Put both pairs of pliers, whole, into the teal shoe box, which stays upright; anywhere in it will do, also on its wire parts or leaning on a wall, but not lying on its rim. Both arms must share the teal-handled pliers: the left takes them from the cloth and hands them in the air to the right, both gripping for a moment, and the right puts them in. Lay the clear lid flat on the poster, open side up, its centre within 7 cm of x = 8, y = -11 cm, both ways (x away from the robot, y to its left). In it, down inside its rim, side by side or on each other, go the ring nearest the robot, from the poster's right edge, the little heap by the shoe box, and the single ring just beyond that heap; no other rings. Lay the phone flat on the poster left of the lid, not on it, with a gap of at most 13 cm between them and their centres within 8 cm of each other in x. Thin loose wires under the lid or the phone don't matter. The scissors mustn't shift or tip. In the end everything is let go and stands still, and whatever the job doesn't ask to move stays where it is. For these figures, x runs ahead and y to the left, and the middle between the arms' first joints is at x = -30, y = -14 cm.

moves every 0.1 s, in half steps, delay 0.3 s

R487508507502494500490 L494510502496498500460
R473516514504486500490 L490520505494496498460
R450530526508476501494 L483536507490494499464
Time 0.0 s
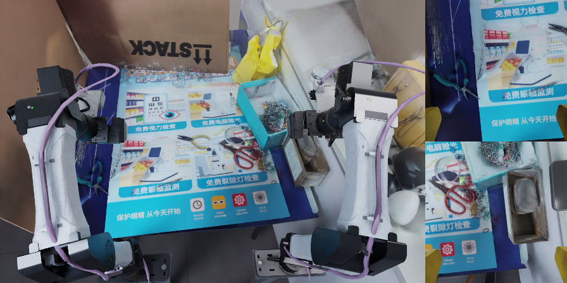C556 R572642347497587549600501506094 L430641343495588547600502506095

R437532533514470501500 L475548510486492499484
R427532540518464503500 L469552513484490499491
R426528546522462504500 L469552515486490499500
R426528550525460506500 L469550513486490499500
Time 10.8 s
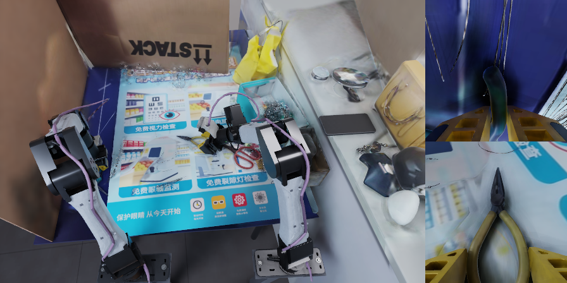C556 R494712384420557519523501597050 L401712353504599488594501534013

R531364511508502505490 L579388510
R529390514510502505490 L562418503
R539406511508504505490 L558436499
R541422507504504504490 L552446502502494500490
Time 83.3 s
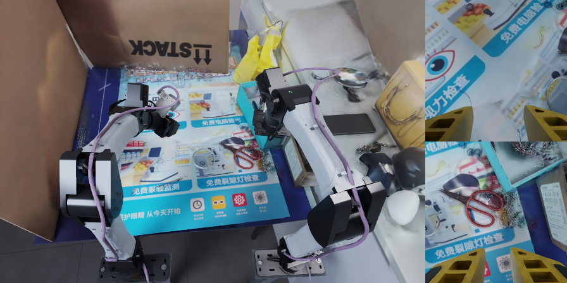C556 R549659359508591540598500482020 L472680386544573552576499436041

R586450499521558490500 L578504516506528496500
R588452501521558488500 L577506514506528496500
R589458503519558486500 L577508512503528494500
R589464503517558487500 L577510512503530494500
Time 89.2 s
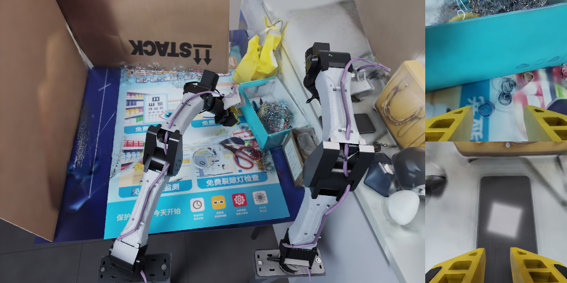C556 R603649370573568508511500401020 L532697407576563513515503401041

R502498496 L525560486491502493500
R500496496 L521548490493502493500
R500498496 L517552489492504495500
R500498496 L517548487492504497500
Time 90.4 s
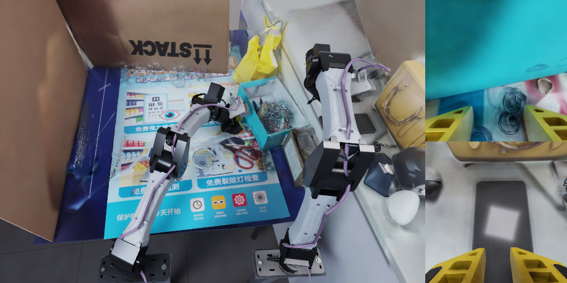C556 R605649369574567506510498401020 L538710407579560513514502401041

R500496498 L508514481490504499500
R500494498 L508516481490504499500
R500496498 L508514481490504499500
R500494498 L508516481490504499500
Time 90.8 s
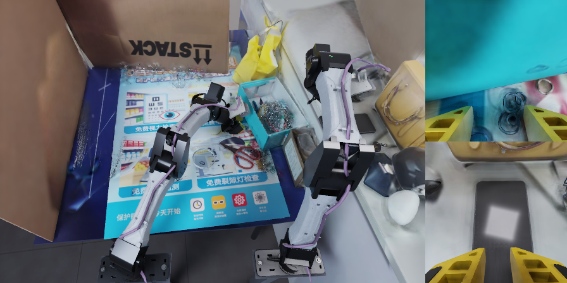C556 R605649369574567506510498401020 L538710407579560513514502401041

R500496498 L508520479490504499500
R500494498 L506520479490504499500
R500494498 L506520479490504499500
R500496498 L508520479490504499500
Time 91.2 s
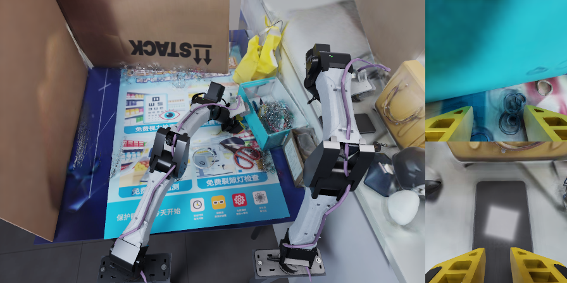C556 R605649369574567506510498401020 L538709408579560513514502401041

R500496498 L508520479490504499500
R500494498 L506522479490504499500
R500496498 L508520479490504499500
R500494498 L506520479490504499500
R500496498 L508526477490504499500
R500494498 L510532473490504499500
R500496498 L512536471490504499500
R500494498 L512532473492504499500
R498496498 L508528473490502503500
R500494498 L504528474490500505500
R500494498 L504530474489500507500
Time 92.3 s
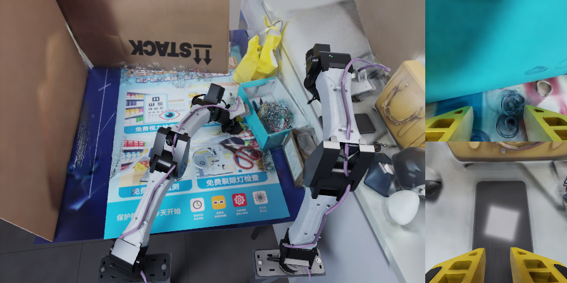C556 R605649369574567506510498401020 L539710407581557512513502401041

R500494498 L502530474489500507500
R500496498 L502524474489502509500
R500496498 L502516474489502509500
R500496498 L502518474489502509500
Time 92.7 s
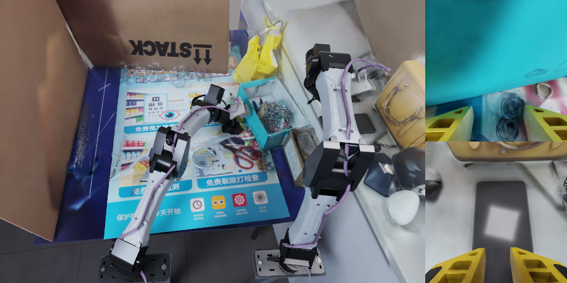C556 R605649369574567506510498401020 L539710407582556512513503401041

R500494498 L502518476489500507500
R500496498 L502516478491500507500
R500496498 L502516478491500507500
R500496498 L502518478491500507500
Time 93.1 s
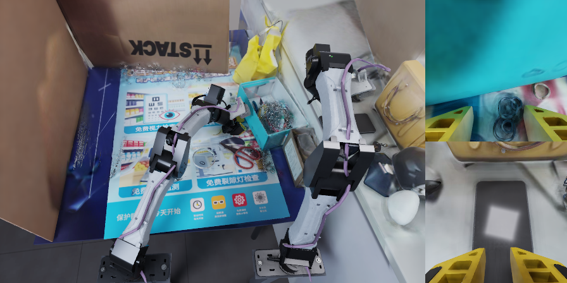C556 R605649369574567506510498401020 L539710407581557512513501401041

R498496498 L502518478491500507500
R498496498 L502518478491500507500
R500496498 L502518478491500507500
R500496498 L502518478491500507500
R498496498 L500516480493500507500
R500496498 L501516482493502507500
R500496498 L497516488494500504500
R500496498 L495514490494500504500
R498496498 L495514492494500504500
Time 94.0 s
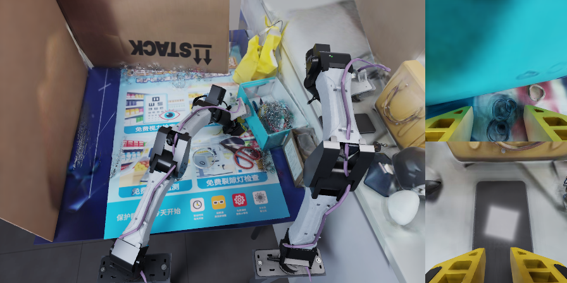C556 R605649369574567506510498401020 L540710405581558511513500401041

R498496498 L495516490494500504500
R500496498 L495514492494500504500
R500496498 L495514492494500504500
R498496498 L495516492494500504500
R498494498 L495514492494500504500
R500494498 L495514492494500504500
R500494498 L495514492
R500494498 L495514492
R498494498 L493510493494500502460
R500494498 L491506493496500502460
R500494498 L493506493496500502479
R498494500 L494508495496500502482
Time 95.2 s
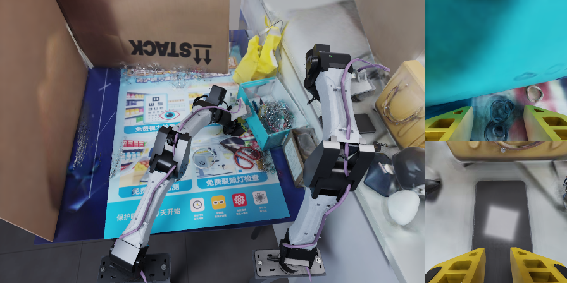C556 R605649369574567506510498401020 L540710405581558511513500401021

R498494500 L494506495496500502482
R500496500 L494506495496500502482
R500494500 L490476495
R498494500 L488448495
